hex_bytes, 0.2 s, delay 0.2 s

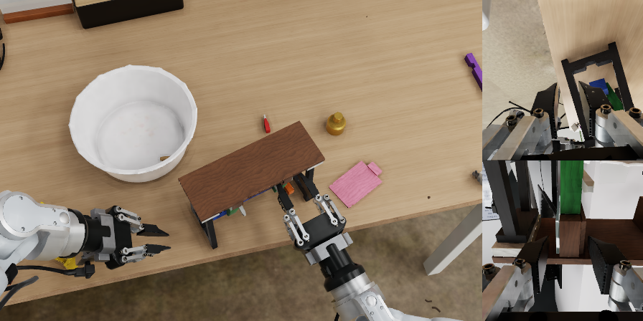R 76 878 412, -47 -19 86, -88 1 -47, 37. L -125 922 317, 63 75 19, -18 -10 98, 22. Camera 1010, 0 89 45, 100 0 0

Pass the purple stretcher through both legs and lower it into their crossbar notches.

8047F7761800800800A0E800800800800800800C8C
